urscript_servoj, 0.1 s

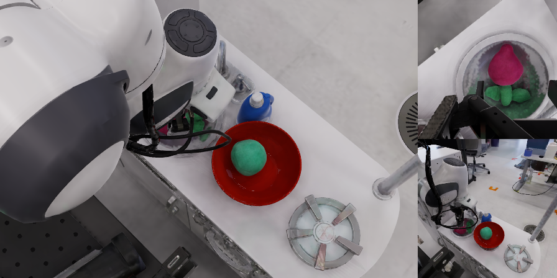R joints 1 75 10 -96 4 170 32, 546 135 79, -3 19 -98, 55 83 14, 74. Camera 322 -206 1036, 23 24 -94, 72 -69 0
servoj([0.0089, 1.3064, 0.1673, -1.6697, 0.0700, 2.9663, 0.5557])
rq_move(40)

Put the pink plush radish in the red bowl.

servoj([0.0332, 1.3403, 0.1497, -1.6182, 0.0752, 2.9522, 0.5673])
rq_move(41)
